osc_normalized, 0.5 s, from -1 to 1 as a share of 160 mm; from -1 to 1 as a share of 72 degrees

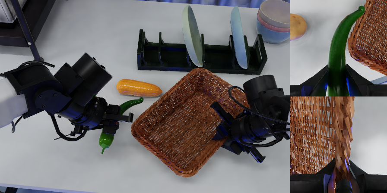R 245 -165 76, 19 43 -88, -55 -70 -45, 9. L 217 86 148, 30 -31 -90, -18 -95 26, 24. Camera -111 -32 711, 59 7 -80, 11 -99 -1

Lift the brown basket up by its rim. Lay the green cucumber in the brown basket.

[0.035, -0.043, 0.008, 0.008, 0.000, 0.183, 1.00, -0.010, -0.849, -0.069, -0.034, 0.005, -0.026, 1.00]
